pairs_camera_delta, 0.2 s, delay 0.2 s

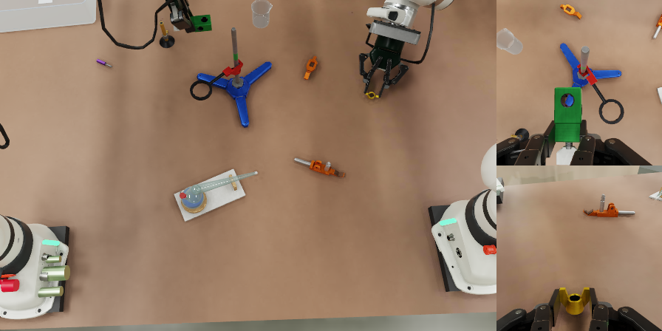R 347 -206 1179, -27 93 24, -95 -30 10, 37. L -134 -322 951, 22 35 91, 13 91 -38, 31. Camera 1067, -2 -34 -94

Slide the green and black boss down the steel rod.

R: grip=-37 | L: position x=+23 y=-10 z=-15 rotation rx=+2.4 ry=+8.1 rz=+14.2 grip=-31
